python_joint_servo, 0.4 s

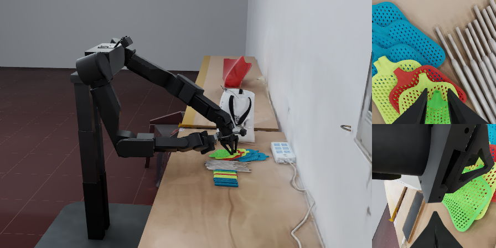R joints -20 0 9 -68 -54 17 51, 513 0 77, 46 80 -38, 36 -56 -75, 0. L joints 61 0 -84 34 71 6 -48, 614 -6 39, 32 -19 -93, -50 -87 0, 27. Camera 573 -1763 821, -10 93 -34, 99 11 0
right.servo_j([-0.352, 0.000, 0.164, -1.183, -0.941, 0.298, 0.898])
right.gripper.move(0.000)
left.servo_j([1.070, 0.006, -1.466, 0.599, 1.233, 0.111, -0.831])
left.gripper.move(0.027)

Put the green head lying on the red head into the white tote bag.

left.servo_j([1.066, 0.014, -1.469, 0.586, 1.233, 0.109, -0.829])
left.gripper.move(0.024)
